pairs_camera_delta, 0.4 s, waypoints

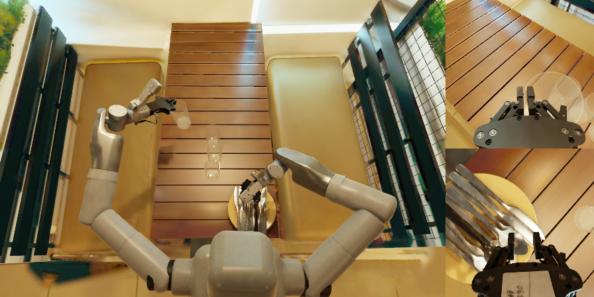R 99 200 1095, -45 54 71, -68 -72 12, 24. L -209 -196 1048, 64 -37 68, 69 67 -27, 5. Camera 1231, 1 -39 -92

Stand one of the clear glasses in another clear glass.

R: position x=-21 y=-52 z=+6 rotation rx=-2.1 ry=+2.6 rz=+18.3 grip=-1 | L: position x=+34 y=+29 z=-19 rotation rx=+1.6 ry=+1.1 rz=-0.4 grip=-5
